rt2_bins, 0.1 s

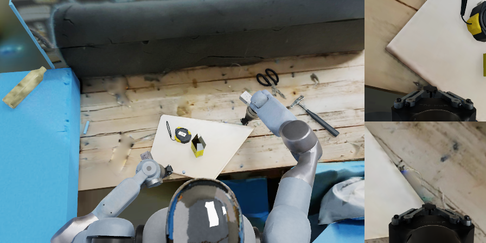R 605 -265 12, 8 7 -99, 70 -71 0, 0. L 346 101 9, 22 -25 -94, 40 -86 32, 0. Camera -30 38 1455, 41 1 -91, 2 -100 0

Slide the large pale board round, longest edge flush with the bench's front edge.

0 116 124 128 133 130 127 255 131 133 128 127 130 128 255
